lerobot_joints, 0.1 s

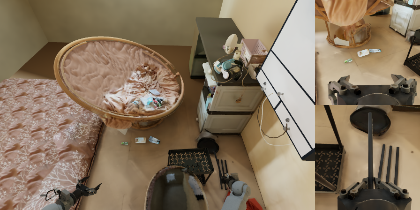R joints -58 82 63 87 -41 -39 -58, 463 -442 153, 56 5 -83, 14 -99 4, 12. L joints 99 -69 -88 -113 -13 27 70, 302 450 395, 76 -33 -56, -38 -92 3, 97. Camera -51 34 1489, 68 4 -73, 6 -100 0
{"right_j1.pos": -58.2, "right_j2.pos": 82.4, "right_j3.pos": 63.3, "right_j4.pos": 86.9, "right_j5.pos": -40.8, "right_j6.pos": -38.7, "right_j7.pos": -58.0, "right_grip.pos": 13, "left_j1.pos": 98.9, "left_j2.pos": -69.0, "left_j3.pos": -88.3, "left_j4.pos": -113.1, "left_j5.pos": -12.6, "left_j6.pos": 27.4, "left_j7.pos": 70.2, "left_grip.pos": 100}

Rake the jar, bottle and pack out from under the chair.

{"right_j1.pos": -62.1, "right_j2.pos": 76.5, "right_j3.pos": 64.1, "right_j4.pos": 94.2, "right_j5.pos": -36.9, "right_j6.pos": -32.2, "right_j7.pos": -65.9, "right_grip.pos": 0, "left_j1.pos": 98.1, "left_j2.pos": -66.2, "left_j3.pos": -84.2, "left_j4.pos": -113.2, "left_j5.pos": -15.4, "left_j6.pos": 29.9, "left_j7.pos": 69.4, "left_grip.pos": 91}
